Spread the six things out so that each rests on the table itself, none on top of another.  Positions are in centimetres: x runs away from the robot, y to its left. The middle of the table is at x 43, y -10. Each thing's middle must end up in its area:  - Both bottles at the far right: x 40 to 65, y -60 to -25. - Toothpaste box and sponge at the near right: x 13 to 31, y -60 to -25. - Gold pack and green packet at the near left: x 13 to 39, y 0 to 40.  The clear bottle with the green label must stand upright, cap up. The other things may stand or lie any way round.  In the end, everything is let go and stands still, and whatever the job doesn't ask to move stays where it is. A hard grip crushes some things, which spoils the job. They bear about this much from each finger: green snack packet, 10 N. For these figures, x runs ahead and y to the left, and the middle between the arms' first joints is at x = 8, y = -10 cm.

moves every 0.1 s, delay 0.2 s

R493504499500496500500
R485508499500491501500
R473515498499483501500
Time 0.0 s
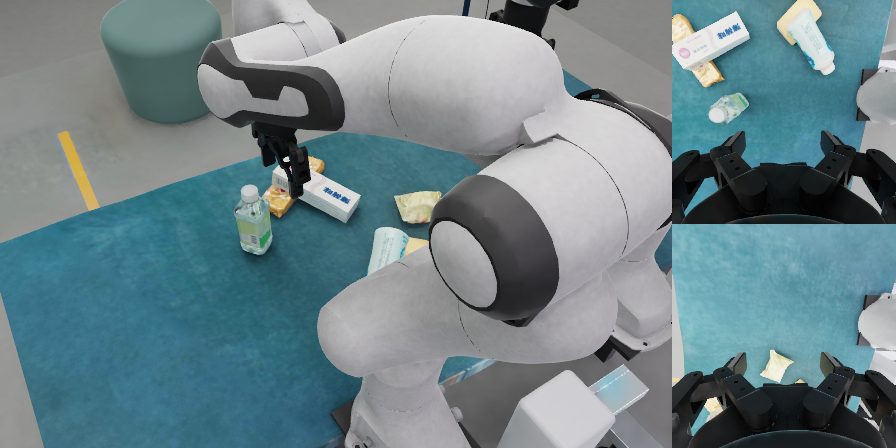C548 R588666494500600500554500416085e652582394 L482669426501600497552497415085e545583328

R463522497498478501500
R457528497497474501500
R454531497497473501500
R453531497497472501500
R453530498497472500500
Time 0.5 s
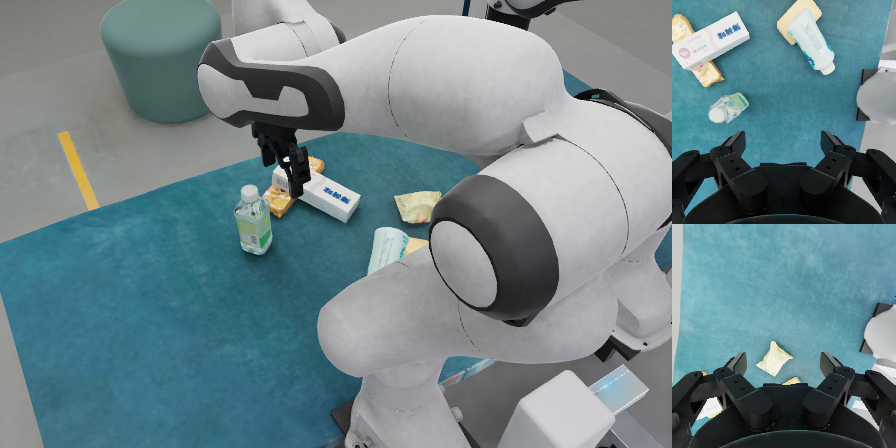C548 R578670492498600501571502429085e651580399 L482669426501600497552497415085e545583328

R452528499496472500500
R452527499496472500500
R451528499496472500500
R451529500496472500500
R450529499496472500500
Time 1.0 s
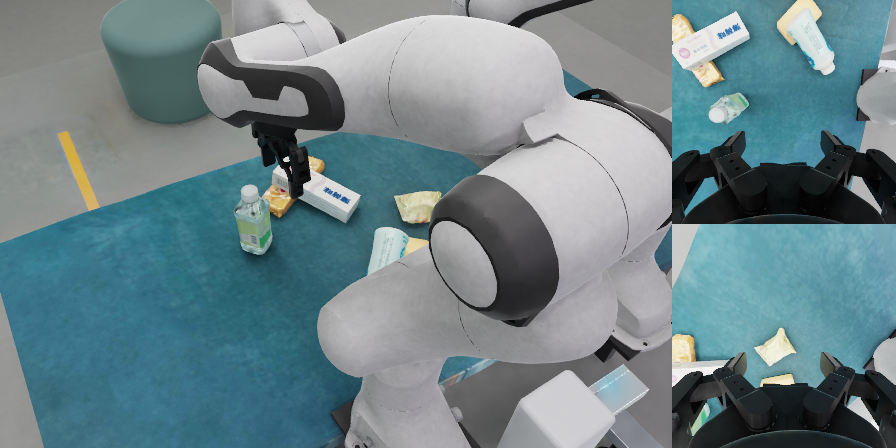C548 R563679491498600498590501457085e644575412 L482669426501600497552497415085e545583328

R450529499496473500500
R450530499496473500500
R450530499496472500500
R450530499496472500500
R450530499496472500500
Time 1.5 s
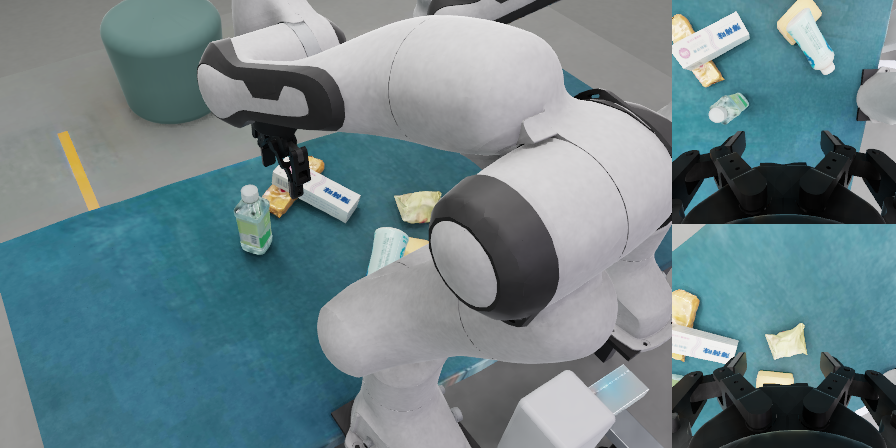C548 R547687490499600496599500489085e632574424 L482669426501600497552497415085e545583328

R450531499496472499500
R450531499496472499500
R449531499496472499500
R449532500496472499500
R449532500497472499500
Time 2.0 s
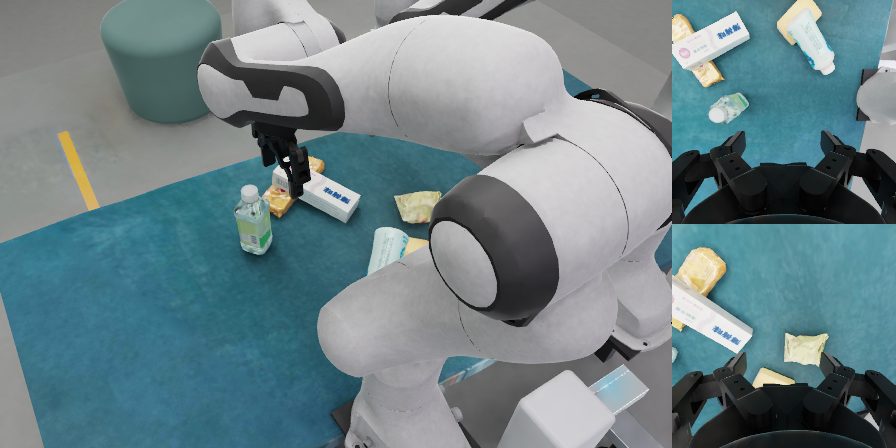C548 R532696488502600493597500523085e617576434 L482669426501600497552497415085e545583328

R450532501497472499500
R451532501498472498500
R451532501498472498500
R451532501498471498500
R454531501498472497500
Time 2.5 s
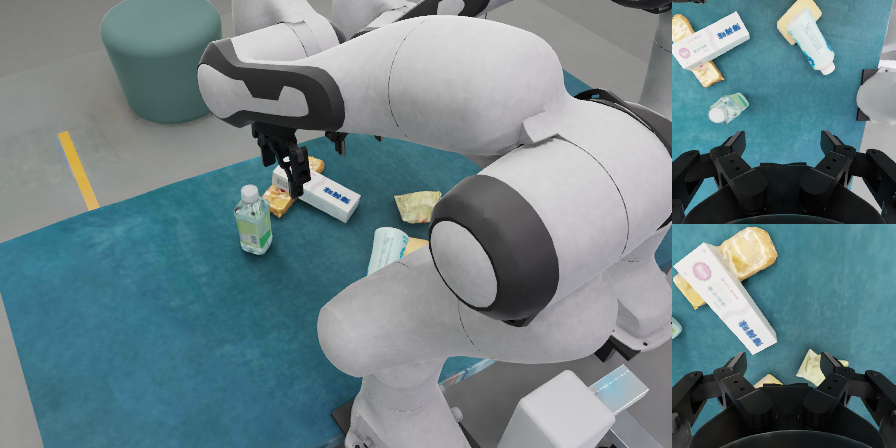C548 R515704487505599491585501553085e603582442 L482669426501600497552497415085e545583328

R465525501498479497500
R470522501498482496500
R475518501498484496500
R477516501498484497500
R480515501498486497500
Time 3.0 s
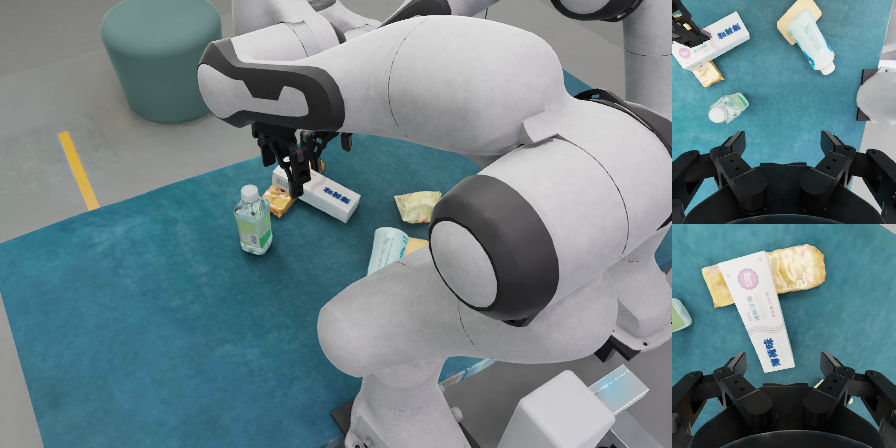C548 R501713487508599492566501575085e591590449 L482669426501600497552497415085e545583328

R485512501499489497500
R488511500499491497500
R490510500499492497500
R490510499499492497500
R490510499499492497500
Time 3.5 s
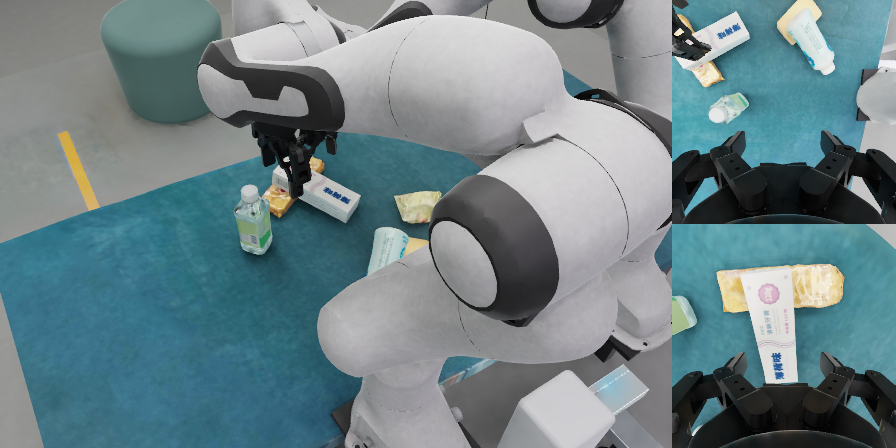C548 R496716487509599493557501582085e586594451 L482669426501600497552497415085e545583328

R490510499499492497500
R491510500499492497500
R494509500499494497500
R496508500499495497500
R498506500499496497500
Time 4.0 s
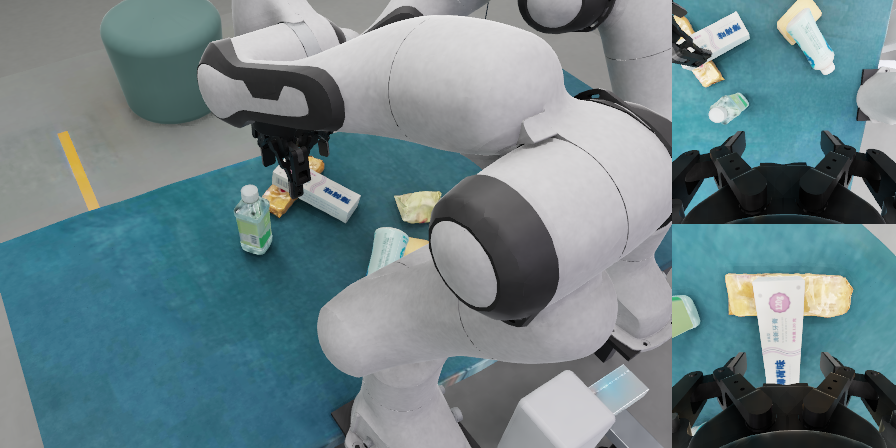C548 R492717487510599493551501586085e584596452 L482669426501600497552497415085e545583328

R499505500499497497500
R500505500499497497500
R500505500499497497500
R500505499499497497500
R500505499499498497500
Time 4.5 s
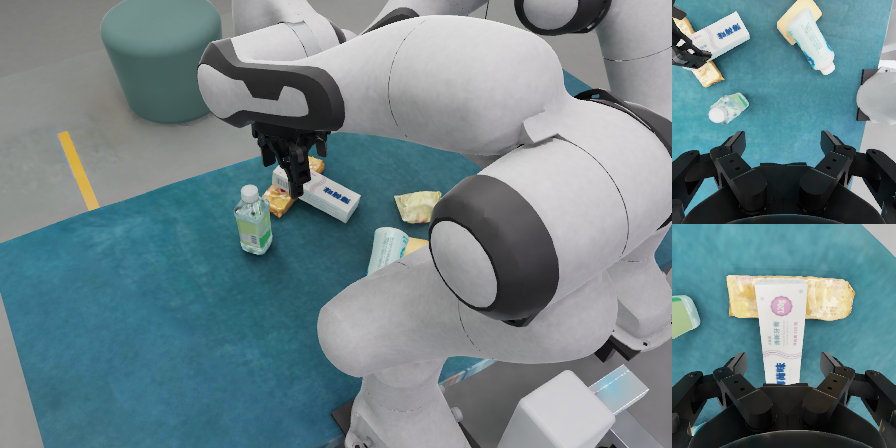C548 R492718487510599493550501586085e583597452 L482669426501600497552497415085e545583328

R500505499499498497500
R500505500499498497500
R500506499499498498500
R500506499499498498500
R500506499499498498500
R500506499499498498500
R500505499499498498500
R500505499499498498500
R500505500499498498500
R500504500499498498500
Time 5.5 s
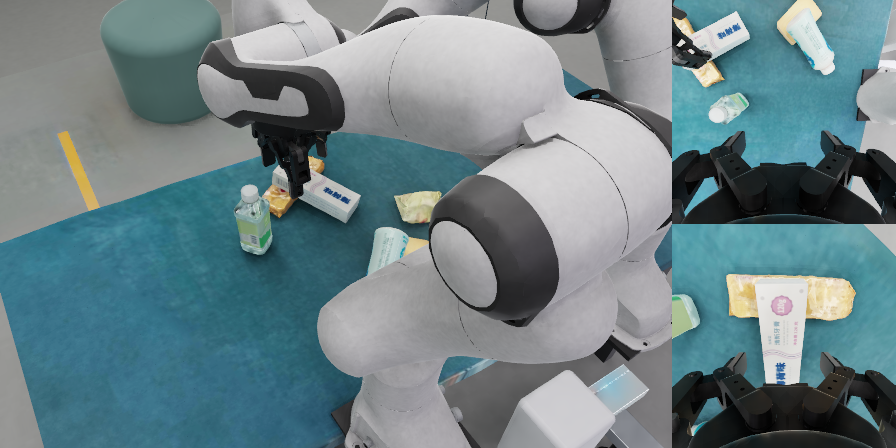C548 R492718487511599493550501587085e583598452 L482669426501600497552497415085e545583328

R500503500
R500503500
R500503500
R500503500
R499503501
R499502501
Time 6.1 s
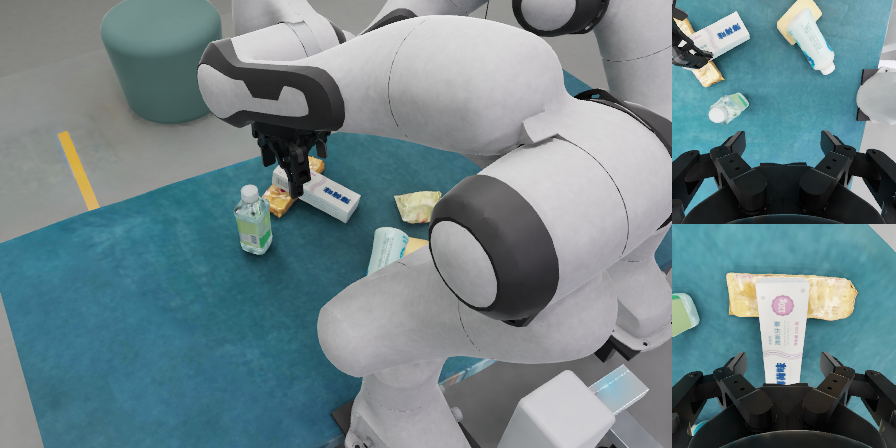C548 R492718486512599492549501587085e582598453 L482669426501600497552497415085e545583328

hold
hold
hold
hold
hold
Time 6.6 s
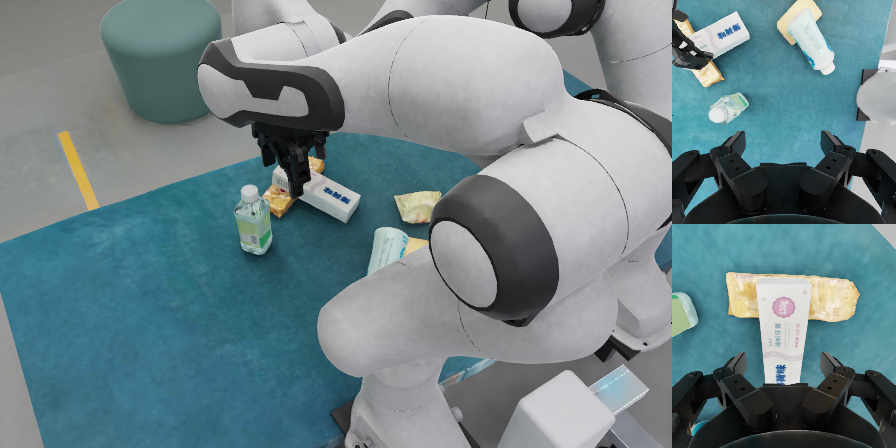C548 R492719487513599492548501587085e581599453 L482669426501600497552497415085e545583328

R502505500
R503512499
R504523498
R505534497
R504538497
R503538498
R502527499
R501515500502502502500
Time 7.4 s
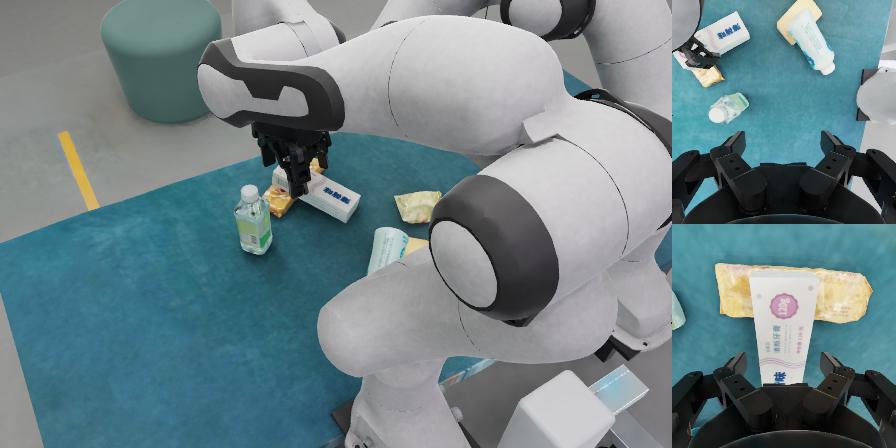C548 R493727486515598491548501588085e579602455 L482669426501600497552497415085e545583328

R500505501502502503460
R499500501502502503460
R499499501502502503460
R500499501502502502460
R500499501502502502460
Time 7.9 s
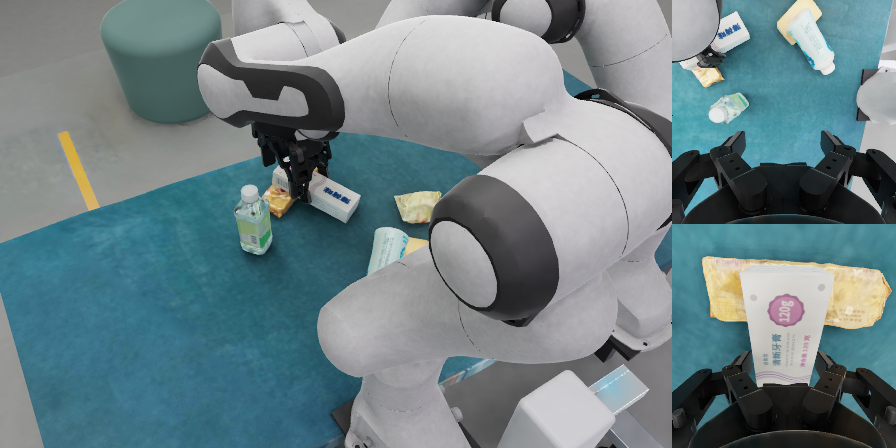C548 R494733485515598491547501588069e577605456 L482669426501600497552497415085e545583328

R500499501502502502460
R501491501502503502460
R501483501502504502460
R505469501502506501460
R509457500501508501490
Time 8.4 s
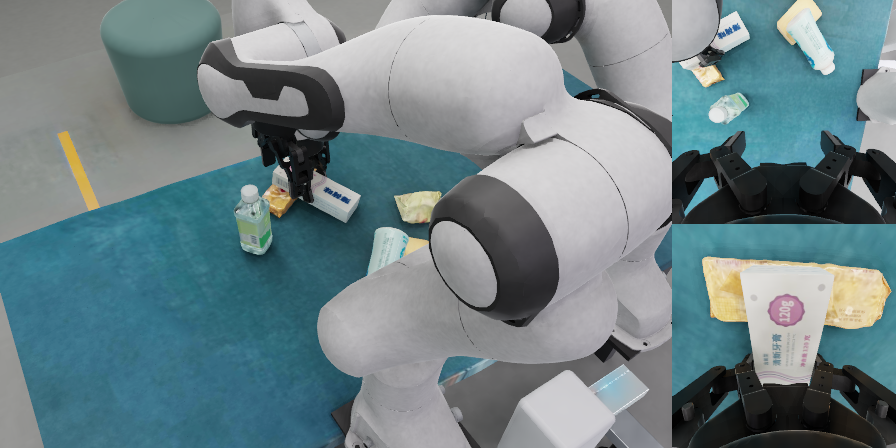C548 R493732485515598491548501588055e578604456 L482669426501600497552497415085e545583328

R520450499500509500490
R529448496499509499490
R540454494498509499490
R548461492498510498490
R554471490498510498490
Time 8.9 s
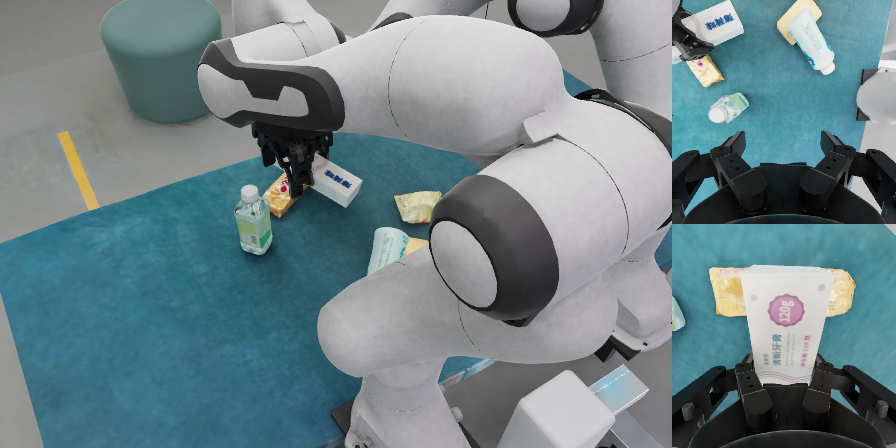C548 R495721488514599492553500585055e583598454 L482669426501600497552497415085e545583328

R558478490498510498490
R559484490498510499490
R560488490498510499490
R559492491499510500490
R558496492499510501490
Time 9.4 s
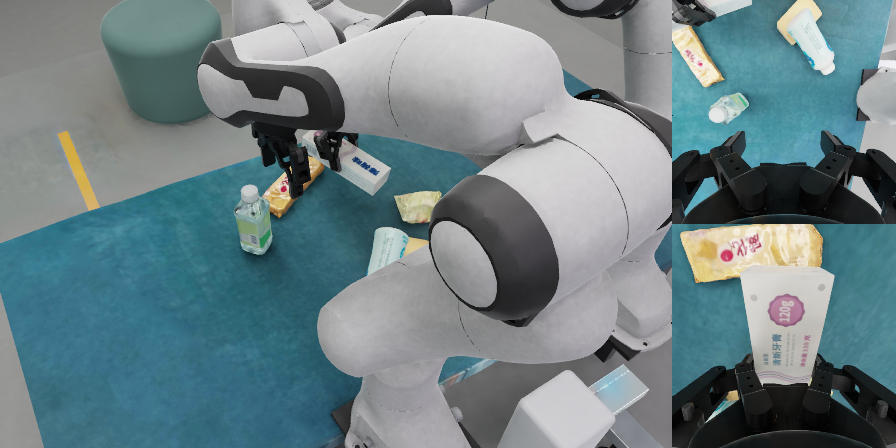C548 R511713488516598488560500580055e593589450 L482669426501600497552497415085e545583328

R556499493500510501490
R555501494500510502490
R555501495500510502490
R554502495500510502490
R554501495500509502490
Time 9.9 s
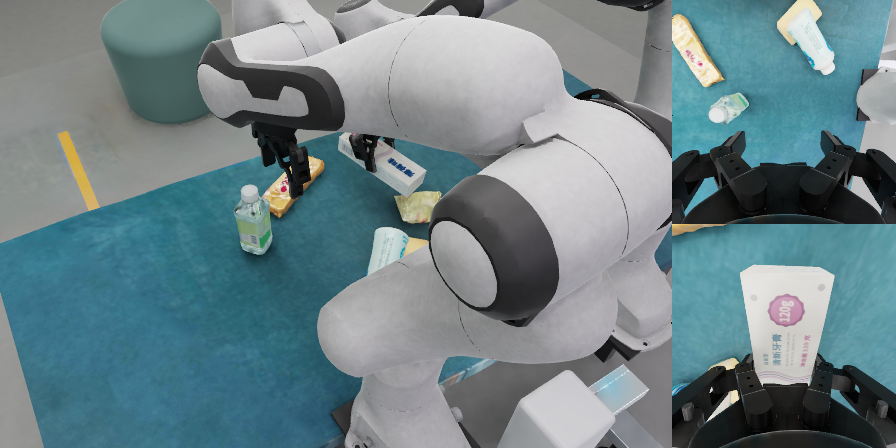C548 R530714487519597485567499574055e602583446 L482669426501600497552497415085e545583328

R553501495500509503490
R553501495499509503490
R553502496499508503490
R553502496499508503490 L500505506500499501500
R552502496500508503490 L500510513499498501500
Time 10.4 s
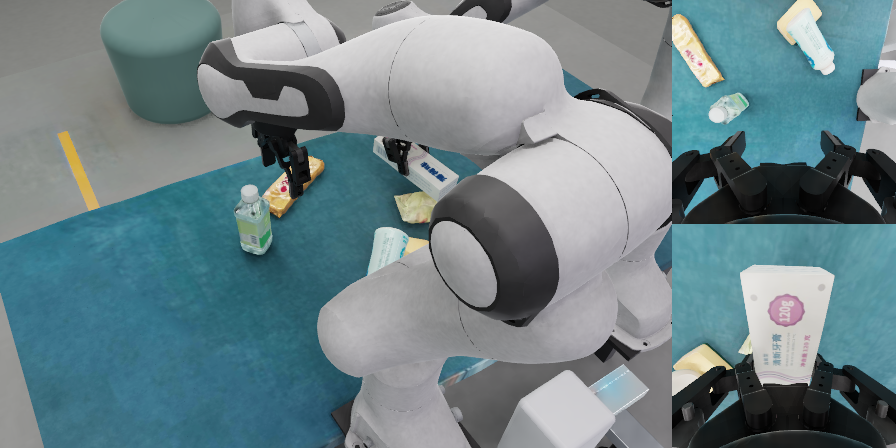C548 R548716487519596482574498567055e610579443 L482669426501600497552497415085e545583328

R552502495500508503490 L500519524498496503500
R551502495500508504490 L500527533497494503500
R551503495500508504490 L500533539496492503500
R551503495500509504490 L499536542496492503500
R551503495500509503490 L498535543496492503500
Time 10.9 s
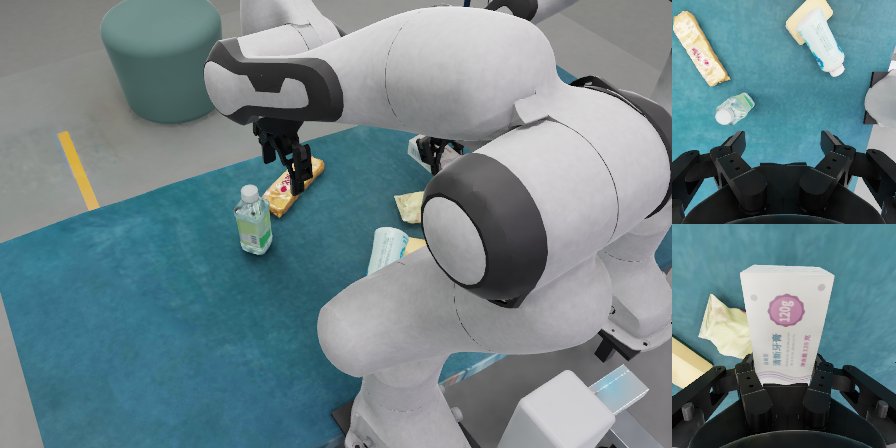C548 R567719487519596479579498561055e617577440 L482672431497600497555499416085e543581332

R551503495500508503490 L497534544495492503500
R550503495500508503490 L496534544495492504500
R550504496500508503490 L495534544495492504500
R551504497501507503490 L494534544495492504500
R551504497501507502490 L494534543495491504500
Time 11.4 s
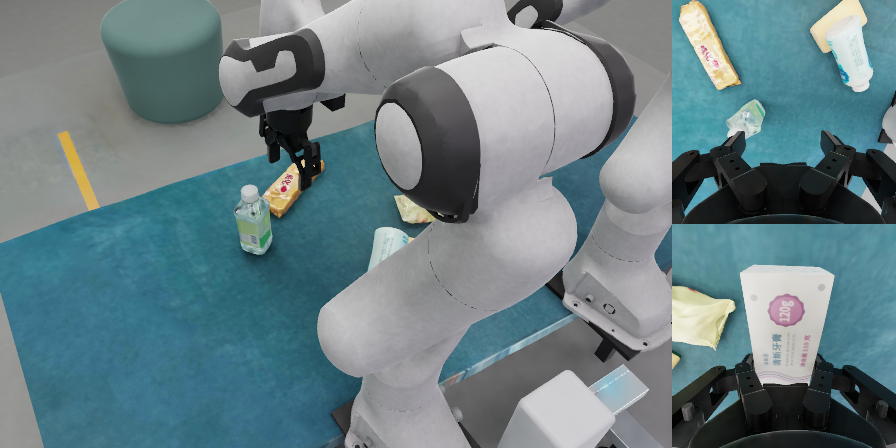C548 R584721487517595474585499553055e623575437 L483683445493600493562499421085e536576349

R551504497501507502490 L493534544495491504500
R550505496501507502490 L493535544495491504500
R549505496501507503490 L493536545495492504500
R549506496501507503490 L493536545495492503500
R549506496501507502490 L493537546496492503500
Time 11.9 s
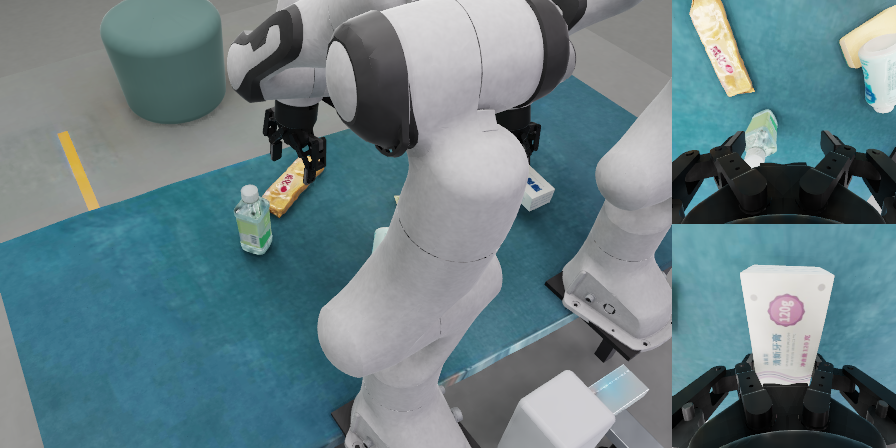C548 R603724487516594471589499545055e628575436 L483694459489599488569499428085e526575367

R548507496501507502490 L494537546496492503500
R547508496501507502490 L495537546496492504500
R546509496501507502490 L496537546495492504500
R545511496501507502490 L498537546495492503500
R544514496501507502490 L498537546494492503500
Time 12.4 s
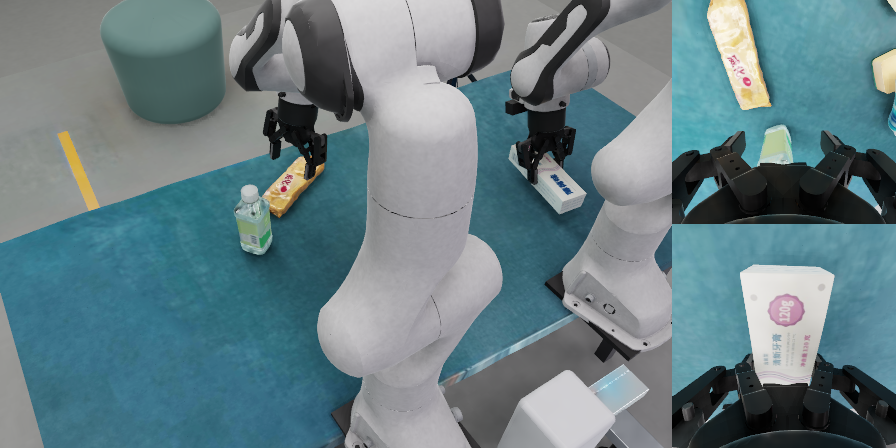C548 R621726488514594468593499537055e632575436 L482704473485597483575500434085e516580385

R539517496501506502490 L498536545494491503500
R533519495501505502490 L496535542494492504500
R522516495500504502490 L496527532494493504500
R513515496 L495525528495494503500
R507513497 L495521525495495503500
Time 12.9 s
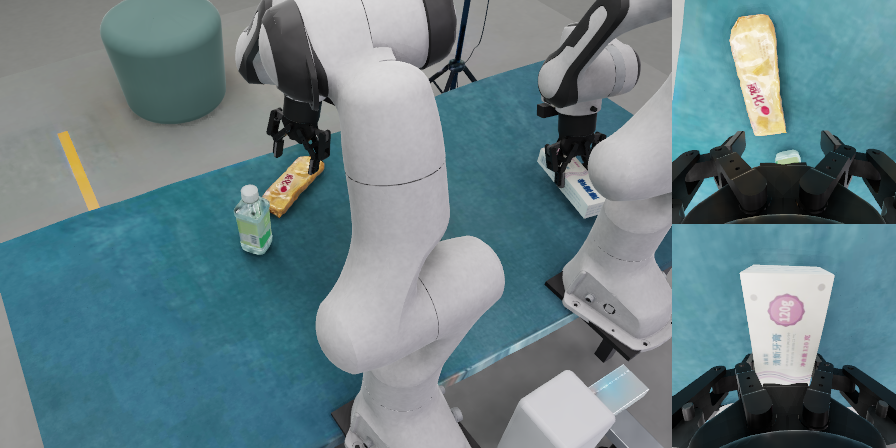C548 R636730487511594467595499530055e634575439 L483715487484596478580499441085e509589401

R504512499 L495518523495495503500
R503510499 L495517520496496503500
R503508499 L496514515496497503500
R503507500 L496513512497497503500
R502507500 L497511510497497503500
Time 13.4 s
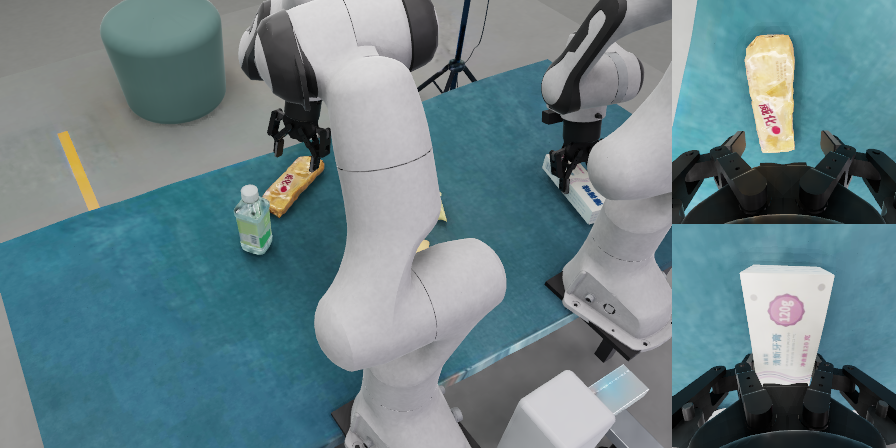C548 R639733486511593466596500529055e634576444 L483721495484595474583499445085e507597410

R502507500 L497510510497498503500
R501507500 L497510510496498503500
R501507500 L497510510496498503500
R501507500501502501490 L497510509497498503500
R501505500501502501490 L497509507497498503500
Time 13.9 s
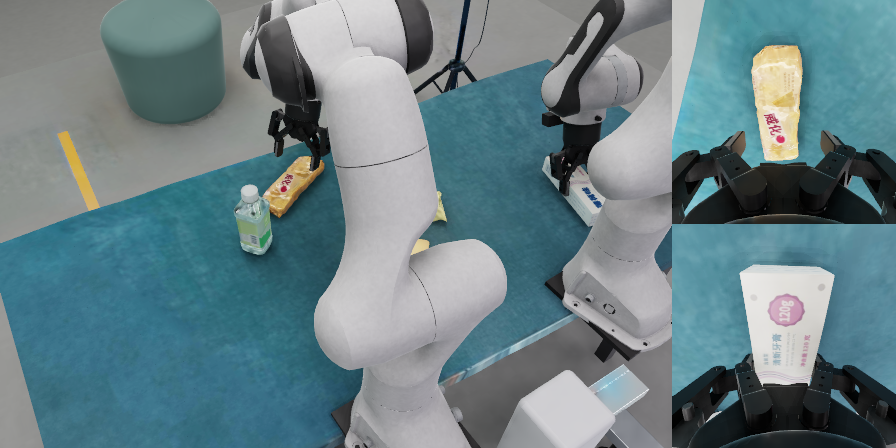C548 R639735486511593466596499529055e633577445 L482724498484595473584499446085e506600414

R500504501502502502490 L497507504497498502500
R500504501502502502490 L497506503497499502500
R500503500502502502490 L497504502498499502500
R500503499501502502490 L497504501498499502500
R500503499501502502490 L497504501498499502500
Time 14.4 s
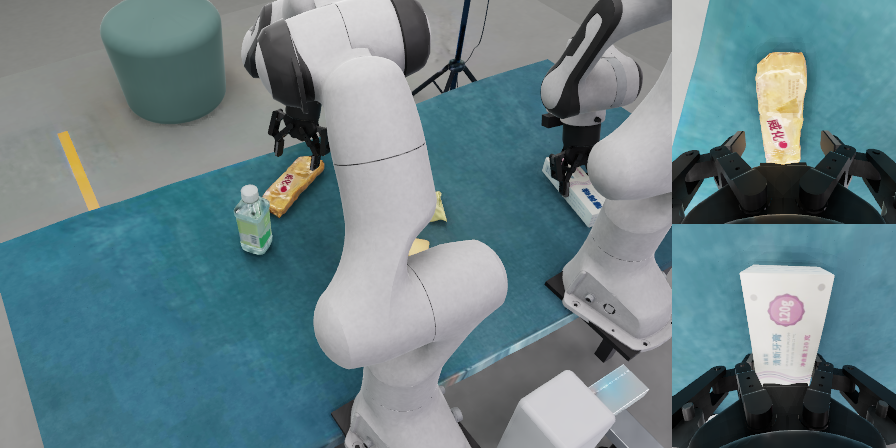C548 R639736486511593466596499530055e633577447 L482725500484595472585499447085e506602416

R500503499501502502490 L498504500498499502500
R500503499501502502490 L498504500498499502500
R500503500501502502490 L498504500498499502500
R500502499 L498504500498499502500
R500502499 L498504500498499502500
L498504501
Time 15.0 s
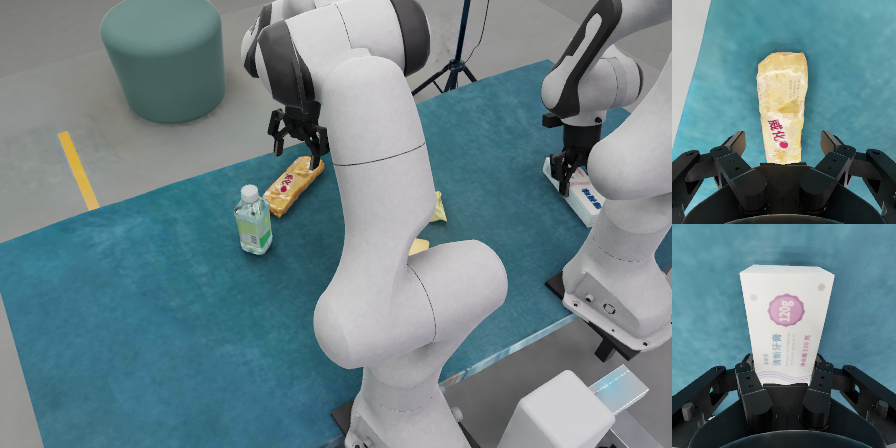C548 R640736487510594466596500529055e633577447 L482725500484595472585499447085e506602416

R498501499 L499503501
R498501499 L499502502
R498501499
R498501499
R498501499
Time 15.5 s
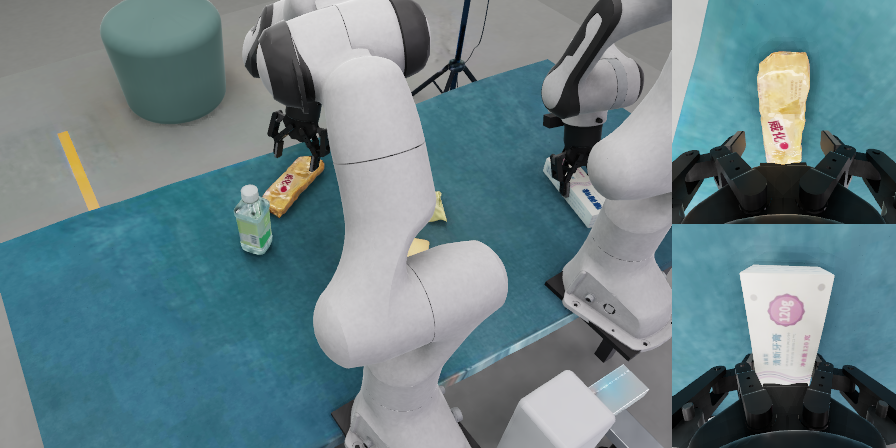C548 R640736487510594466596500528055e633577447 L482726500483594470585499448085e506603417

R499501499
R499501498
R499500498
R499500498
R498500498
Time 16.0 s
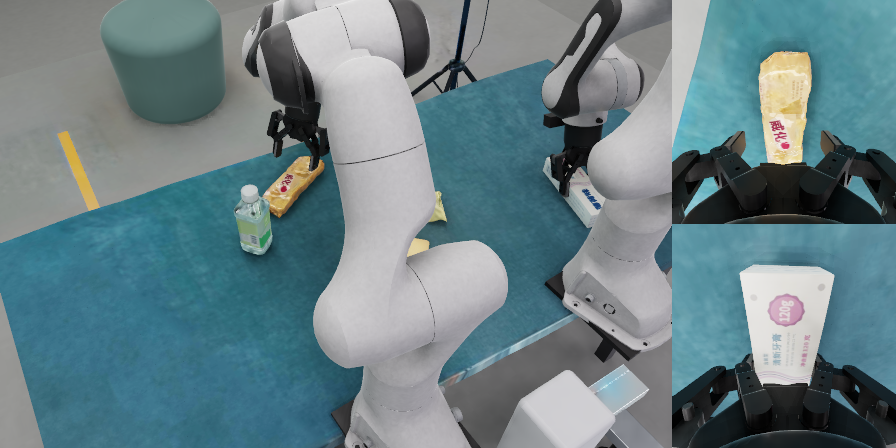C548 R640736487509594467596501528055e633577447 L482726500482594470586500448085e506604417

R498500498
R498500498
R498500498
R498500498 L500505498
R499500498 L499510496
L497520493
L496528491
L496532491
L496532491
L499522494
L500512497
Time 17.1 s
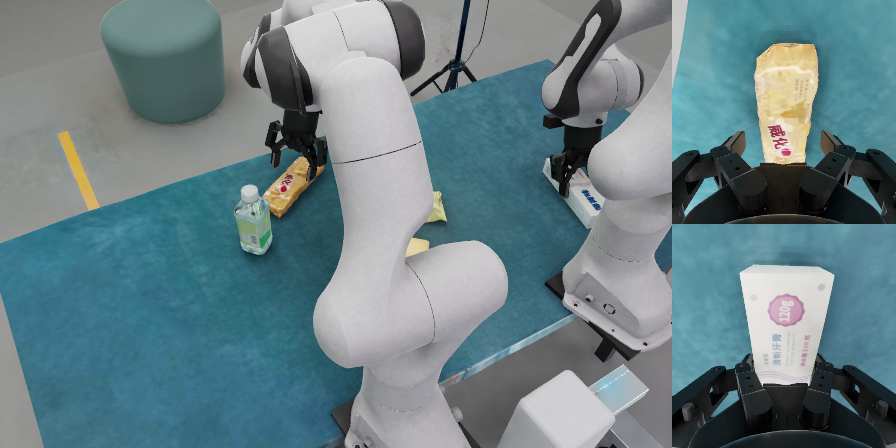C548 R639737486509594467596501528055e633577447 L480733498482593468586499448085e505606419

L501504499503501500460
L501500500503501500460
L502499500503501500460
L502500499502501500460
L502500499502501500460
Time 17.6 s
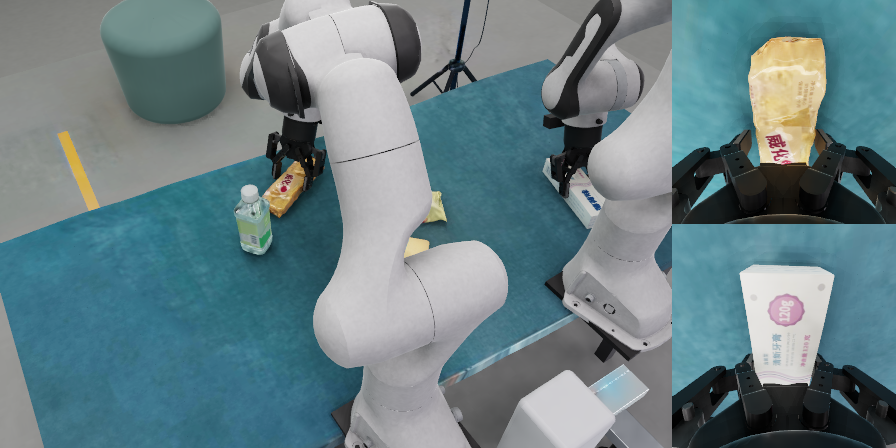C548 R639737486509594467596501528055e633577447 L479737497482593468586499448068e504608420

L502500499502501499460
L502492499502499499460
L502484499502497499460
L502469498502493499460
L503455497502490499490
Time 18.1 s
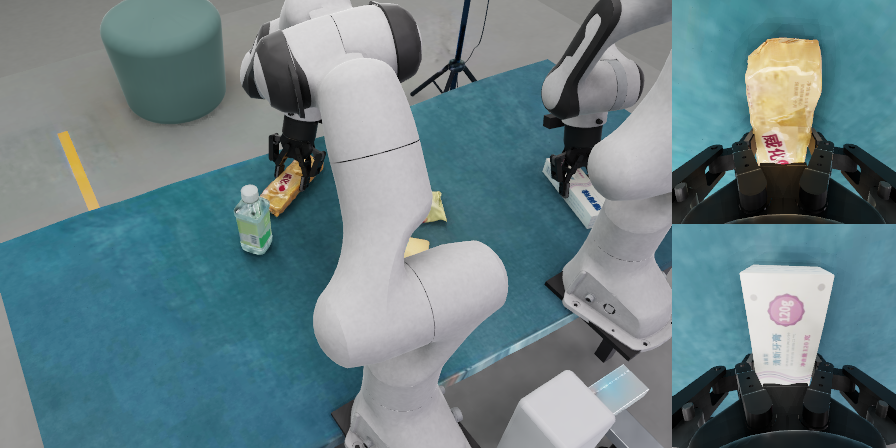C548 R639737486509594467596501528055e633577447 L479737497482593468586499448055e505608420

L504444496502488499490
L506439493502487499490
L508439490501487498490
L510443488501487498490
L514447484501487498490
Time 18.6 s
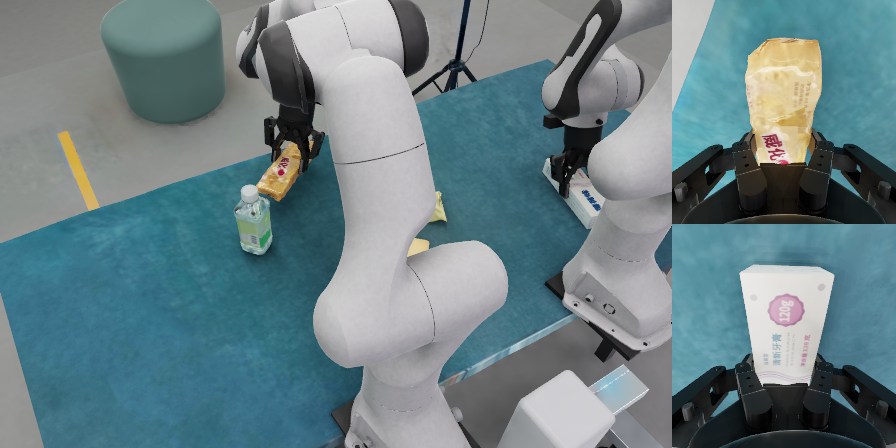C548 R639737486509594467596501528055e633577447 L479723498484593467591501458055e506603416

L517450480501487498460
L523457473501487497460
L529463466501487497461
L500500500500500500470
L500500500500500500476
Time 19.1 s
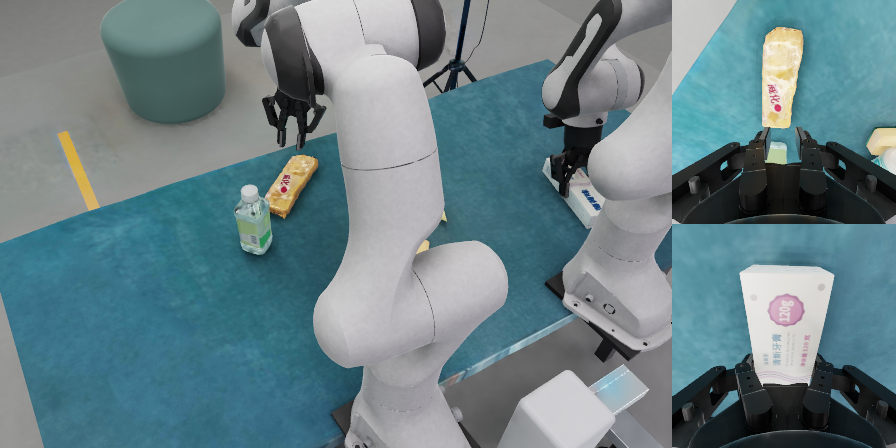C548 R639736486509594467596501528055e633577447 L482706494489593465596501473027e509595410

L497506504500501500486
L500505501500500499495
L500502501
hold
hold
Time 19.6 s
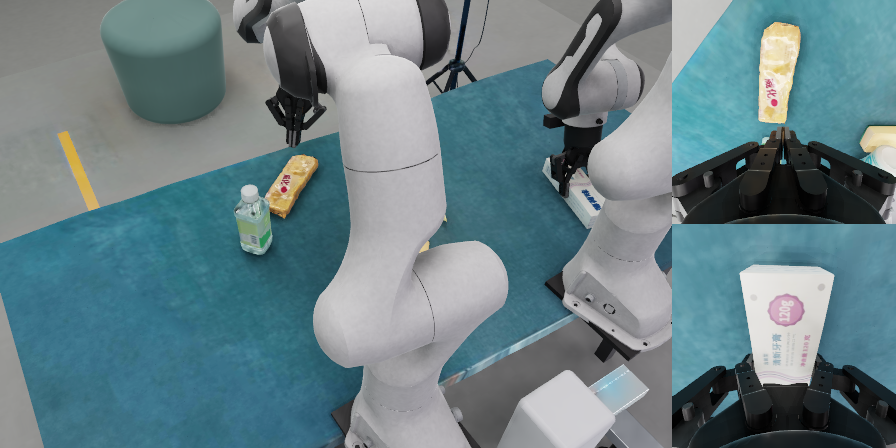C548 R639736486509594467596501528055e633577447 L482704493489593465597502475002e510594408

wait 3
L500507501500501499540
L499514502500502499540
L497529503501504498540
L496541506501506498540
L494549506501507498540
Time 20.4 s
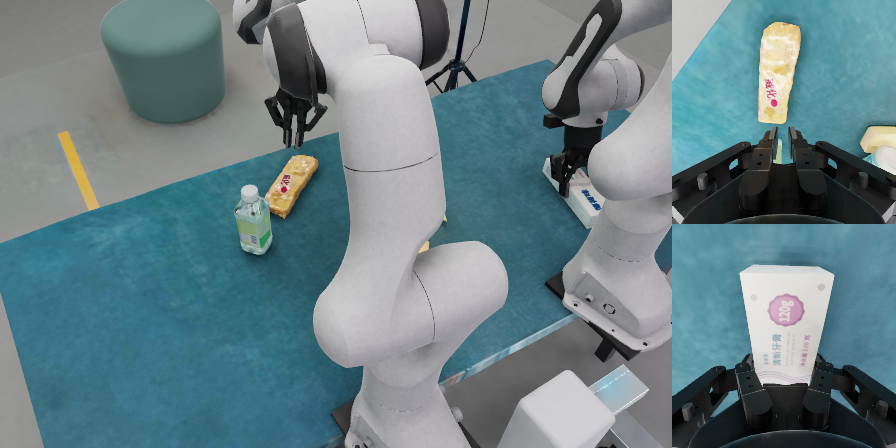C548 R639736486509594467596501528055e633577447 L482706493489593465597501475018e509595409

L494553506501508498540
L493553506501508498540
L493551507501509498537
L493549508502509499528
L493549509502509499520
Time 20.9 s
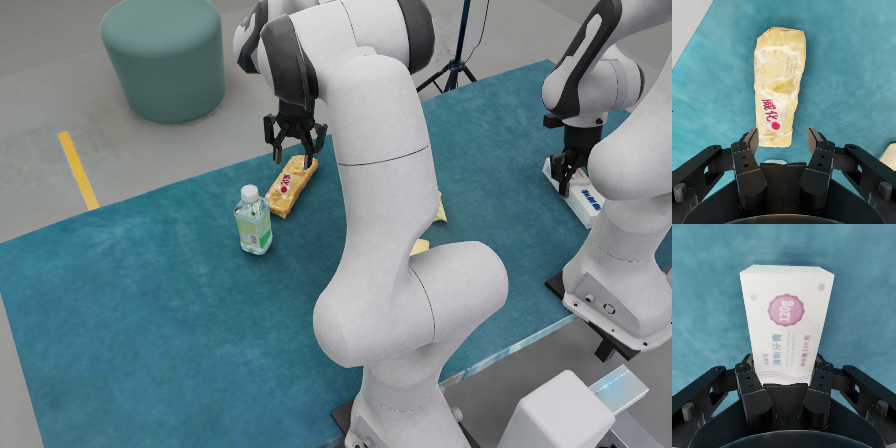C548 R639736486509594467596501528055e633577447 L481723495489593465595500469061e507601415

L494541509502508499511
L495527508501506499500
L496513507501504499500
L497503507502503499460
L497498507502503499460
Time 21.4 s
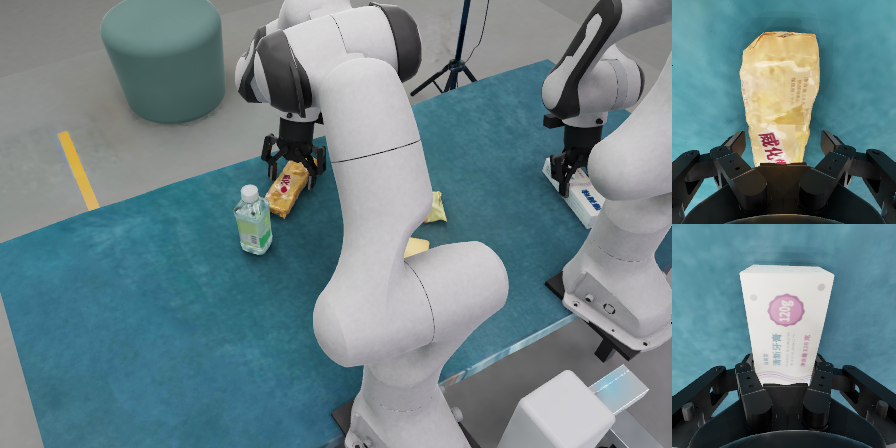C548 R639736486509594467596501528055e633577447 L479738495488593466593499463085e504609421

L498498505502503499460
L498499504502503499460
L499500502501503499460
L499500502501502499460
L499492502501501499460
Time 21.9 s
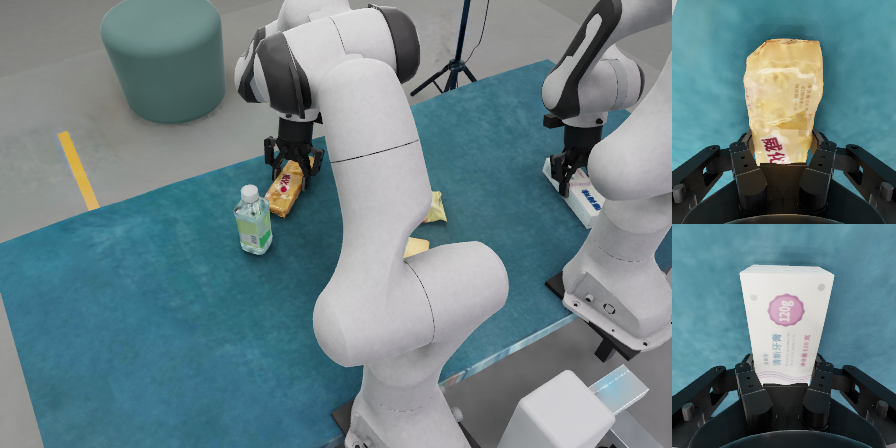C548 R639736486509594467596501528055e633577447 L479738497488593466593499463059e504610421

L499483502501500499460
L499468501501497499490
L500455499501495499490
L502445497501493499490
L505440493501492499490
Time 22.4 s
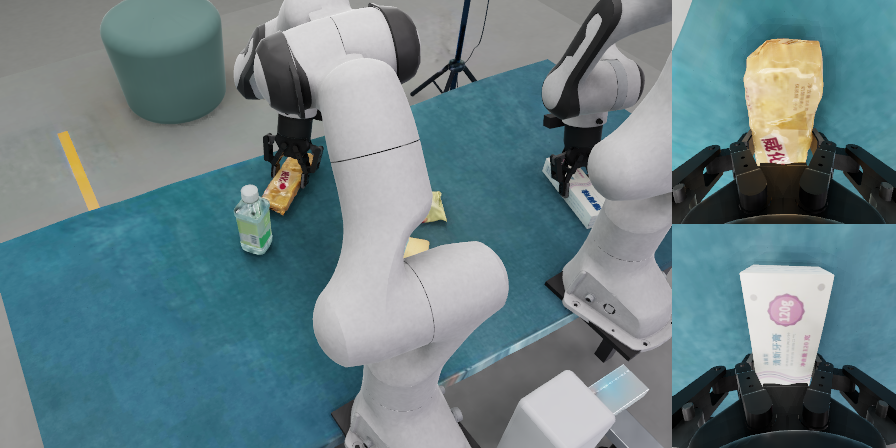C548 R639736486509594467596501528055e633577447 L478736498488594467593499463058e505609420

L507439490500491499490
L509442487500491499490
L513446483500491499490
L517449479500491498490
L524456471500491498490
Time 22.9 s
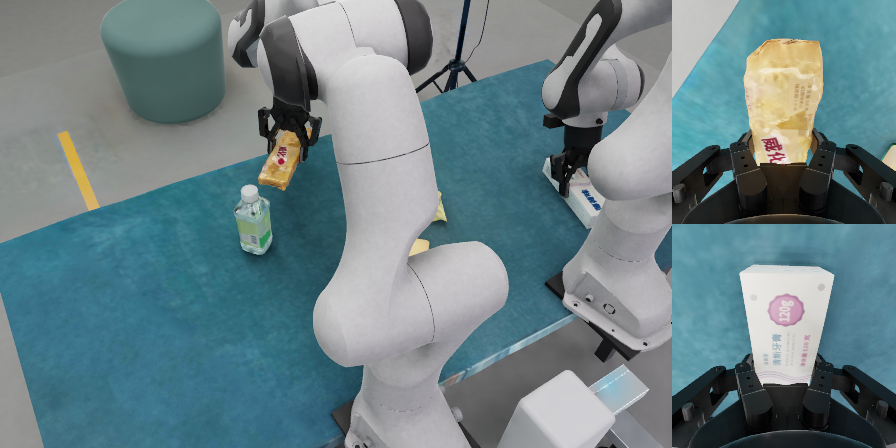C548 R639736486509594467596501528055e633577447 L478717498490594466596500471058e507601415

L529461464500491498490
L534473456500491499490
L538482450500491499490
L538489448500491499490
L538497447501491499490
